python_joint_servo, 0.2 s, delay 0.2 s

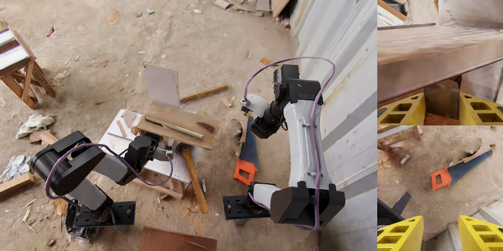R joints -9 67 76 -87 -6 -57, 199 -277 510, 24 7 -97, 74 -66 13, 35. L joints -42 90 11 49 -17 81, 278 86 320, 82 -33 -47, -44 18 -88, 31. Camera -174 -24 1132, 53 -3 -85, -5 -100 0
right.servo_j([-0.150, 1.163, 1.334, -1.517, -0.107, -0.987])
right.gripper.move(0.035)
left.servo_j([-0.726, 1.575, 0.195, 0.863, -0.304, 1.413])
left.gripper.move(0.031)

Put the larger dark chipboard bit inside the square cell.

left.servo_j([-0.722, 1.571, 0.193, 0.876, -0.294, 1.415])
left.gripper.move(0.020)
